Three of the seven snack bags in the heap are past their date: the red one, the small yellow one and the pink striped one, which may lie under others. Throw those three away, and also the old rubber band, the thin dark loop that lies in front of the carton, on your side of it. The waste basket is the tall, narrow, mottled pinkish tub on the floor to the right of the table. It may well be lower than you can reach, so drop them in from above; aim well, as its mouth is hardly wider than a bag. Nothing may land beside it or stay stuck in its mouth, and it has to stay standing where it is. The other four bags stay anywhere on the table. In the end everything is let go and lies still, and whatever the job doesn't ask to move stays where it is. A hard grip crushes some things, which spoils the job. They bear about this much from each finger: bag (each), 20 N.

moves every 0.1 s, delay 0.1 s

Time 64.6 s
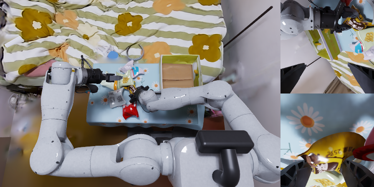C576 R489757317461582542424497435048e587671289 L472693320579558519439570538078e428641230

R512477494
R507458498501496498500
R502445501502494497500
R502439505503493497500
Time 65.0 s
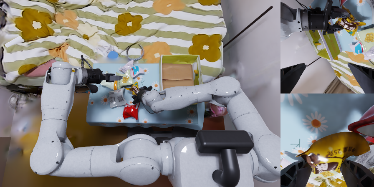C576 R493745314462583540427499432048e593666292 L472693320579558519439570538078e428641230

R507442505503492496500
R516446508504491496500
R524450508505491496500
R535455510505490495500
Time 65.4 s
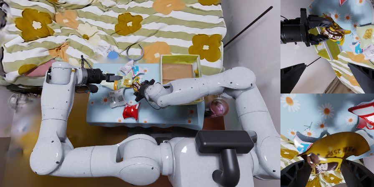C576 R498723314462585538436506423048e600653297 L472693320579558519439570538078e428641230

R541458510504489494500
R546460512505489494500
R547461512505488494500
R548462512505489494500e545453488
